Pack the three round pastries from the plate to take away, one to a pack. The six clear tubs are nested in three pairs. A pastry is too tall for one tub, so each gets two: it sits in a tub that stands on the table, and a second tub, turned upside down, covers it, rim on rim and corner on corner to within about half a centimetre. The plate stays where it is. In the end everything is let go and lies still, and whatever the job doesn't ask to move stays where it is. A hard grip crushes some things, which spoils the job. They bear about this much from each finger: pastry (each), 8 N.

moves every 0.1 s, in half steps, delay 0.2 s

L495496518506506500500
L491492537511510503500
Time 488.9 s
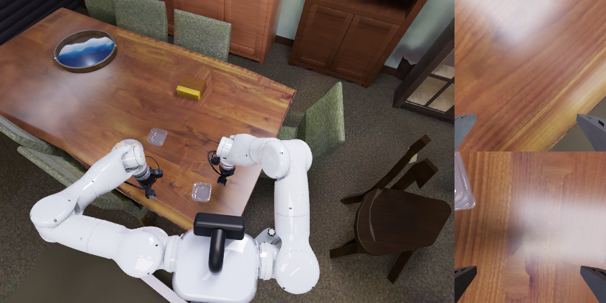C559 R500780384493599510536493593083e540649336 L414786368510600498527496404082e376683303

L480482580521516506500
L475474611529524505500
L468468630531526505460
L467468632529524505460
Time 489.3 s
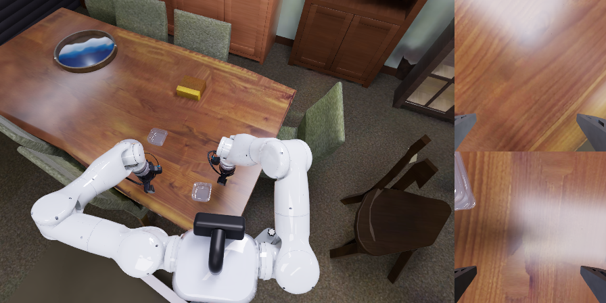C559 R500780384493599510536493593083e540649336 L413785375509599505520503402082e377683304

L466470635528524508460
L465470633528524508477
L467470632530524507489
L466472631532526507500
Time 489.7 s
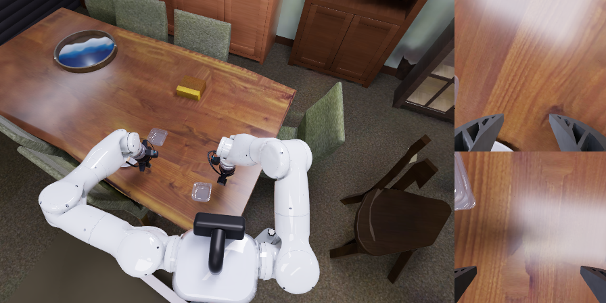C559 R500780384493599510536493593083e540649336 L406777405509596527498527404033e381680313

L473480599525522505500
L478486570518514505500
L490494535509508503500
L497498511
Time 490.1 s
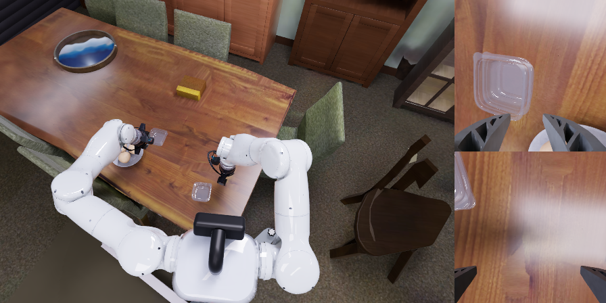C559 R500780384493599510536493593083e540649336 L401772428512589544481545413026e385679321

hold
hold
L501514502
L503528503500504500500
L509554508498508501500
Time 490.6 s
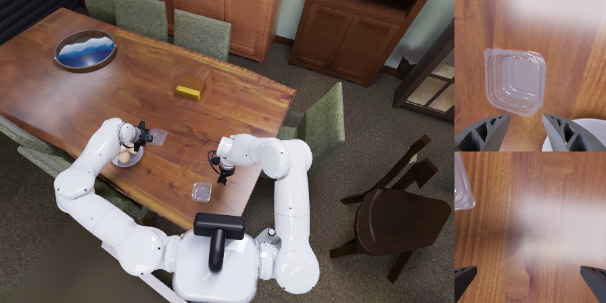C559 R500780384493599510536493593083e540649336 L400772431512588546479548415026e386680323

L509570516498508501500
L509568516
L506556517
L505538515
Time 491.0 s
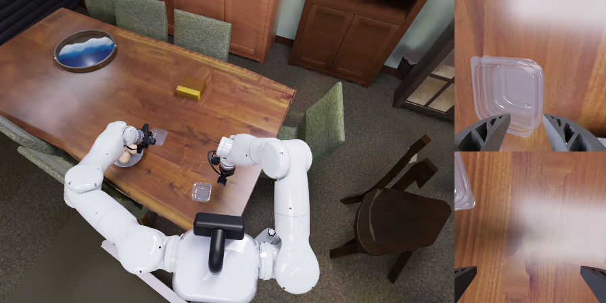C559 R500780384493599510536493593083e540649336 L402782434514588545475548416026e390683328

L504526511
L502512508500500500481
L501504504500500500481
L503498501502500499483
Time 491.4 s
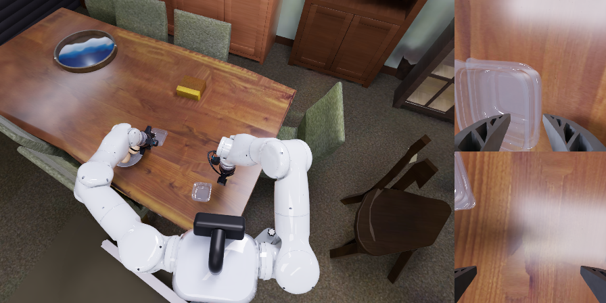C559 R500780384493599510536493593083e540649336 L402789436514588545475547415022e394687332

L503496501502500499493
L505494496
L506490494
L524492482
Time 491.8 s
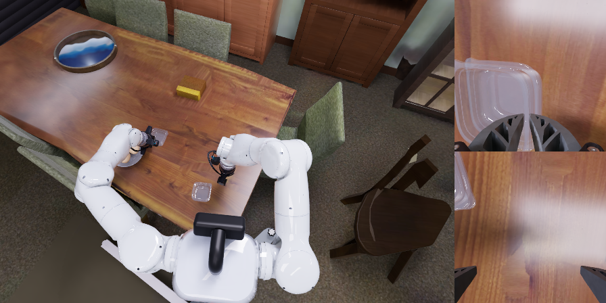C559 R500780384493599510536493593083e540649336 L403789436514588545475547416003e394687333

L537496471
L553500462
L556498459
L558498458
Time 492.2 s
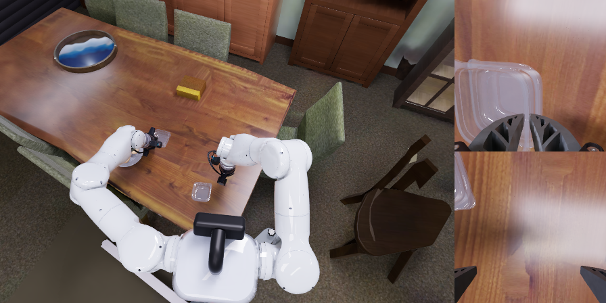C559 R500780384493599510536493593083e540649336 L407788434513588546475548416003e392685330

L558498458
L559500460
L561500460
L558498458
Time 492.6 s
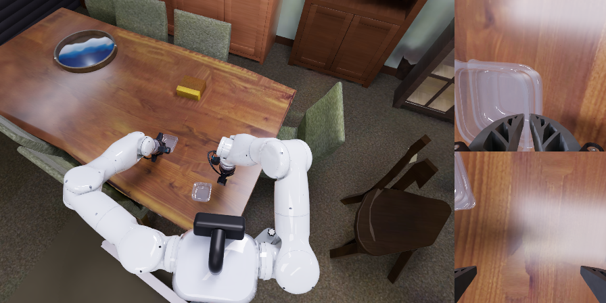C559 R500780384493599510536493593083e540649336 L418788426513588546475548416003e388683326

L558498458
L557498461
L557500461
L545500469
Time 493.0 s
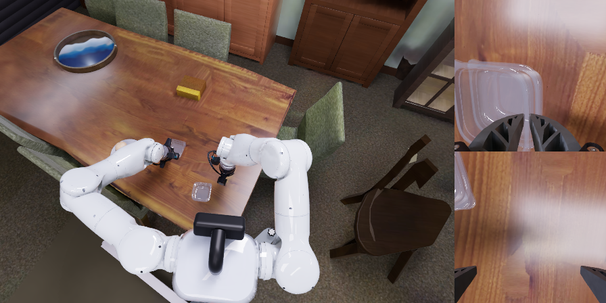C559 R500780384493599510536493593083e540649336 L431788417513588546475548416003e387683324

L534498476
L518500490
L508502498
hold
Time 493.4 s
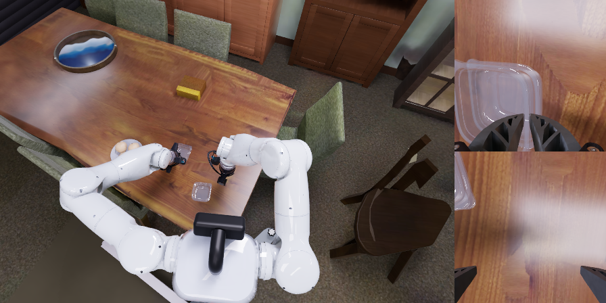C559 R500780384493599510536493593083e540649336 L439788411514588546475548416003e387683324

L500502500
L500502500500500500523
L500500500500500500523
L500500500500500500516
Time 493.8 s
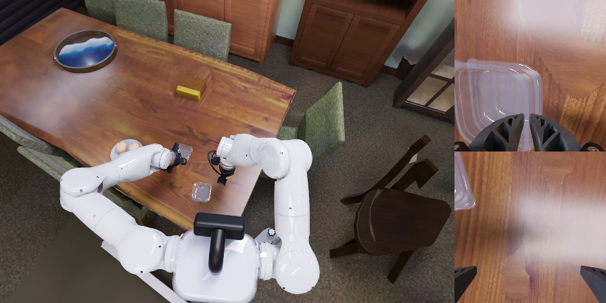C559 R500780384493599510536493593083e540649336 L440789411514588546475548416006e387683324

hold
hold
hold
hold
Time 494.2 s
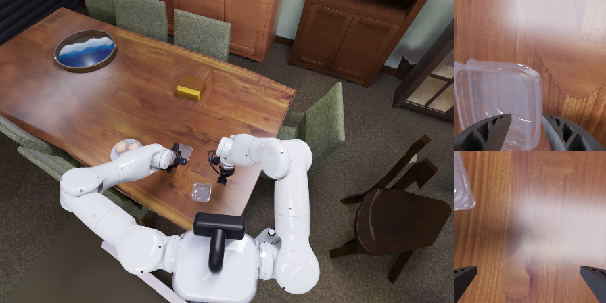C559 R500780384493599510536493593083e540649336 L440789411514588546475548416025e387683324

L499494496
L498488492
L494464487
L493444485
L496436493
L497438497
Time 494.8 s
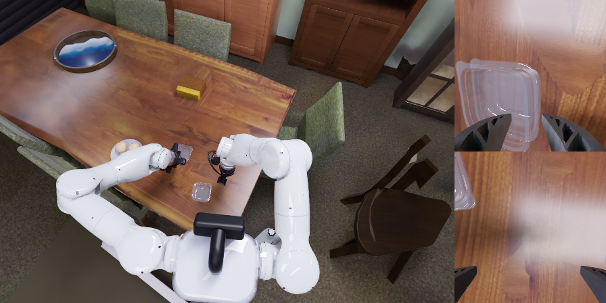C559 R500780384493599510536493593083e540649336 L439786409514588545474547416025e386682322

L498460501
L501480502
L499496498
hold
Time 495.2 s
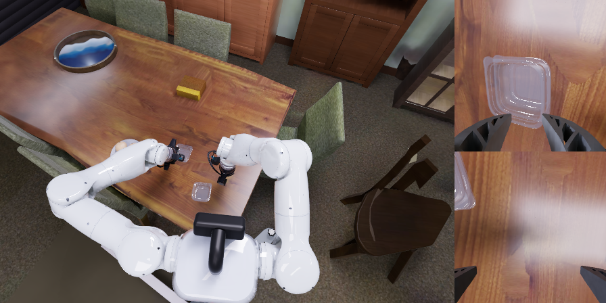C559 R500780384493599510536493593083e540649336 L439775408514588546474548416025e383679318

hold
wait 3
L485498500498492494540
L475496500497484490540
R483500507508498504500 L437494501494464481534
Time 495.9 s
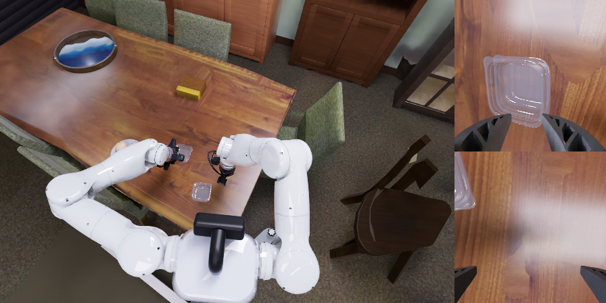C559 R500780384493599510536493593083e540649336 L439774408514588545476548415032e383679317

R466498513514494510500 L410492502491448471515
R424496524525488519460 L377498504492438467505
R395494540536486526460 L366504501492438467500
R374498538536484528460 L355512498490438470500
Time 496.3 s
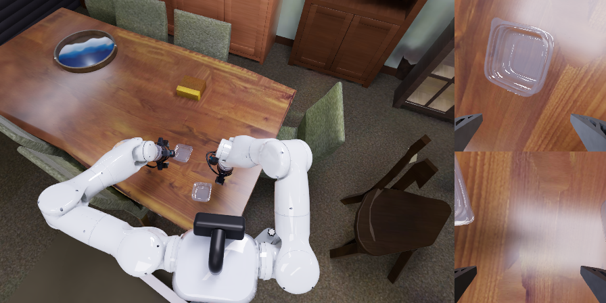C559 R494780387487598518533488593076e540649337 L426773408516588545507544411072e379682310

R372502535534484527477 L355514500490440470500
R369500538536482526489 L355518500490442470500
R372500541538484528500 L355522498490442470500
R400502530531486524500e482562523 L360522497490438470500
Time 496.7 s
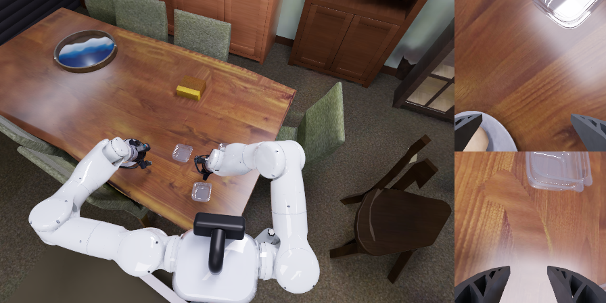C559 R473779396468587538528471591029e537653338 L402774408517587546548533419072e376685301

R430506516523490518500e496558520 L364522495490436470500
R467504508512496511500 L390520498490446474500
R487504500 L411516497490454476500
L451510499493472485500
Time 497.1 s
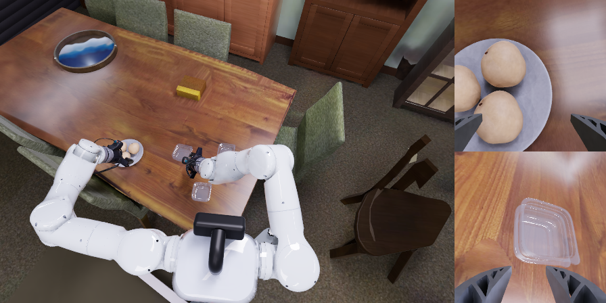C559 R452778403451569552525454585027e533664342 L375778408517586547583513446072e375686300

L474508498496486495500
Re514510506 L496504501
Re514510506 L496502499
hold
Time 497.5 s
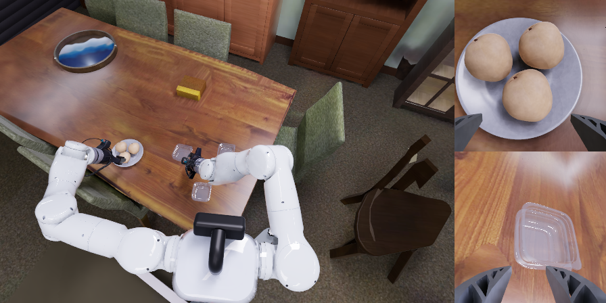C559 R451778403449568553525453585027e533666343 L363780408517586547594500466072e377686304

hold
hold
hold
R490506507 L504512505
R476514512500496500500 L506522511
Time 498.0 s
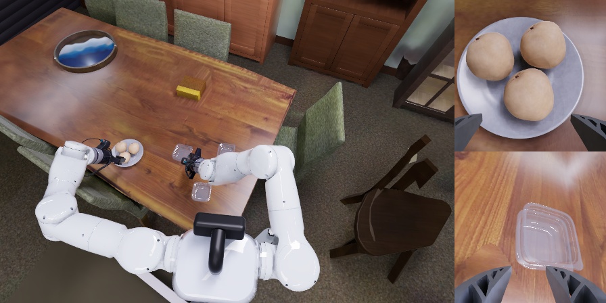C559 R451778403449568553526453585027e534667343 L363780408517586547594500467072e377686304

R457532518500492500500 L510538518
R448546529500492500500 L509548522
R455546529e481574506 L510546518
R466540526e491570505 L506536513
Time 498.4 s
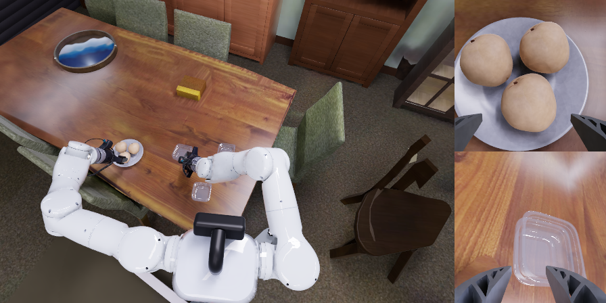C559 R446781406448568552524453585027e532671344 L364783410517586548594500467072e378687308

R476530518 L504530511
R481524512 L504528511
R489514506500498500482 L503520510
R498508501499498498482 L502514508
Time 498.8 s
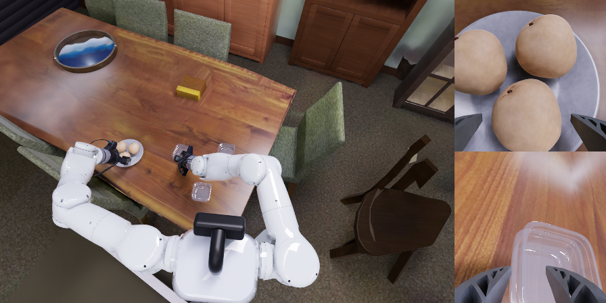C559 R439789412447567551522453585027e528684344 L366791414517586547594500467072e381690315

R499500498499500498482e518514505 L501506504500500500480
R499498498500500500492e521514506 L503502501500500500480
R499490496 L503498501500500500489
R499484498
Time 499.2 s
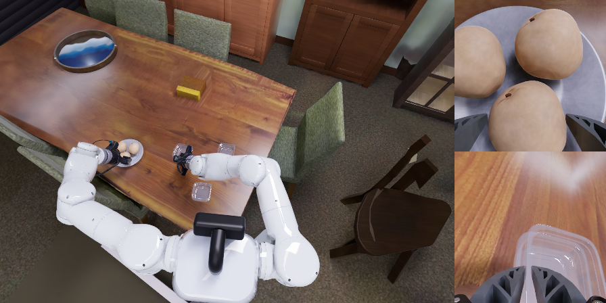C559 R438790413447568551520452585004e528687344 L366794415517587547594500467064e383691317

R500466500 L501488502
R501454502 L501476502
R501462502e522484503 L501464502
R501474502e520496504 L500460500
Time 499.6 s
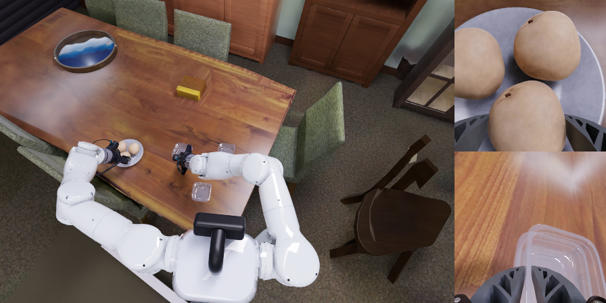C559 R438785412447568551522453586003e530685345 L366792415517587547594500467054e382690317

R499490498 L501472502
R497498497 L501484502
L502494499
hold
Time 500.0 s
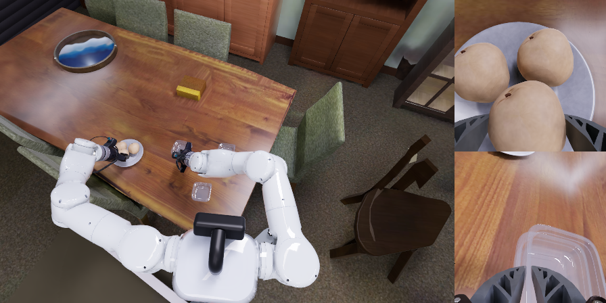C559 R438781413447568551522453585003e533683346 L366787415517587547594500467054e381688315

hold
hold
R501504491500490500498 L500506500
R505508482500480500498 L500514500
R516518465503460501498 L500526500
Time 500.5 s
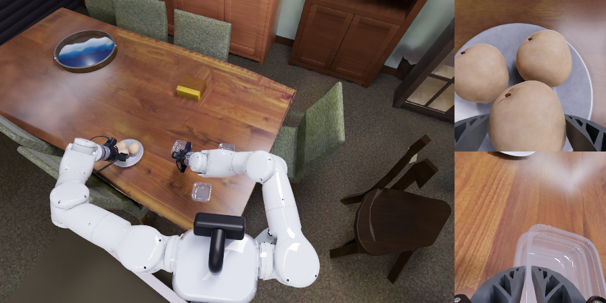C559 R438781412446567550521453586003e534683346 L366786415517587547594500467054e381688314

R522522451504442501498 L500532500
R530528455504446499498 L500530500
R526522464504452501498 L500524500
R517516480503472501498 L500514500
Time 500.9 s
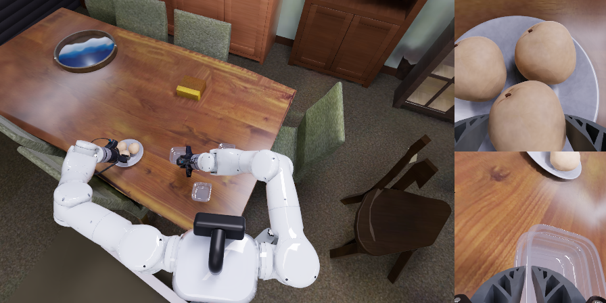C559 R438784404433566534497452588003e537682346 L366790415517586547594500467054e382689316

R513512496502490499498 L500508500
R502502499 L499502503501500502519
L501502502500500500519
L503500501500502500511
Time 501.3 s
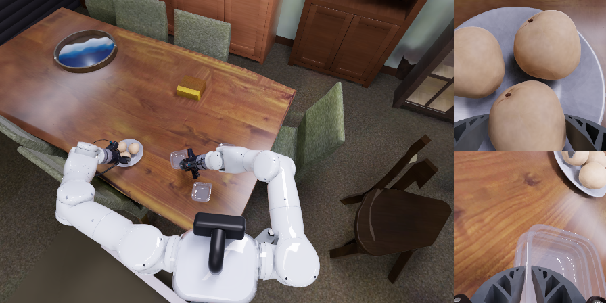C559 R441786399427565520478449583003e539684347 L366793415517587547594500467058e382691317

hold
hold
hold
hold
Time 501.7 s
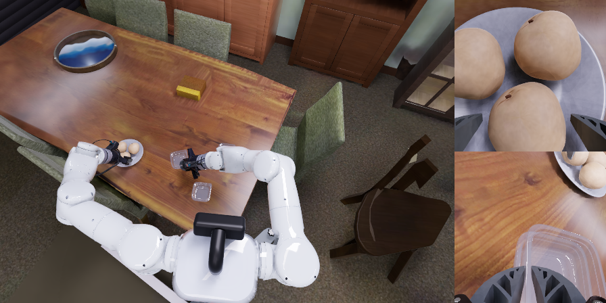C559 R441786399427565520478449583003e539684347 L366793415517587547594500466072e382691317

L499492496
L495484491
L496464480502502499500
L499448471501506497500
L536444474506524492500
L569450480510540491500
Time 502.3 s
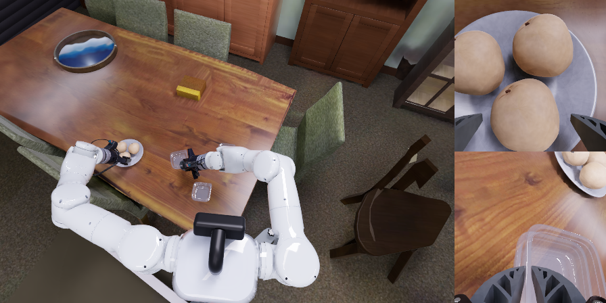C559 R441787399427565520478449583003e539684347 L366788412517587547593501464072e380689313

L605466481509552489500
L625476483511558488500
L635490482511560488460
L637496481509560489460
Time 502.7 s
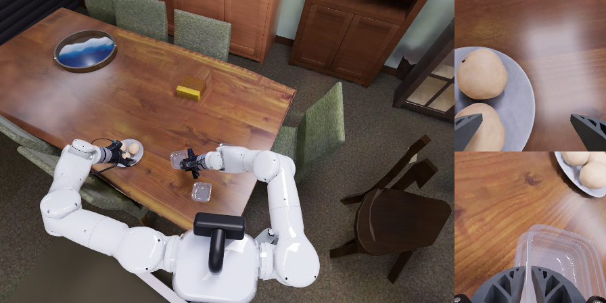C559 R441787399427565520478449583003e539684347 L382780408537582544578498437072e378686309

L632502479507560489460
L625502483509560489470
L587502489508546491482
L554502493504530494494
